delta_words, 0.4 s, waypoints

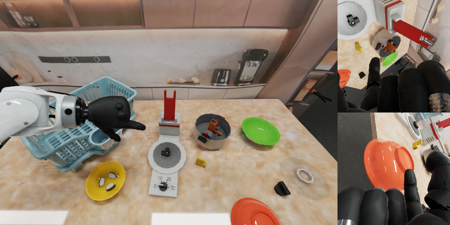R 347 508 -11, -72 -23 66, -5 -93 -37, 36, tips -9 -130 187, -9 -169 186, -10 -141 106, 3 -138 95, 18 -131 88. L -133 357 283, 16 98 8, 89 -18 42, 64, tips -25 116 187, -20 195 186, -14 141 92, 4 140 85, 17 139 82. Camera 615, 0 71 70, 100 0 0

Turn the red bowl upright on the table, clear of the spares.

R down 38 near 18 tipnear 5 cw 12 tipleft 10 close 1t500500500l500500500 L right 0 open 2t500500500i501499500m500500500
